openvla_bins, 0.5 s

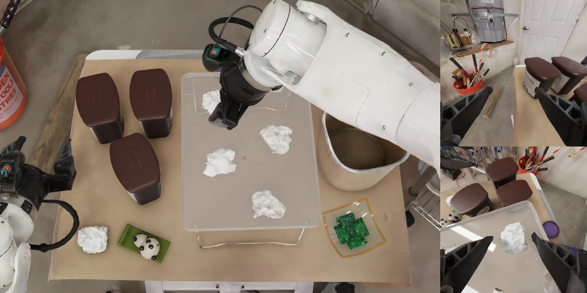R -3 -78 1004, -39 24 89, 31 -88 37, 72. L -309 1 1035, 9 -64 77, 100 5 -7, 85. Camera 1054, 0 -39 -92

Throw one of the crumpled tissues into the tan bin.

128 128 128 128 128 128 80 128 128 128 128 128 128 255
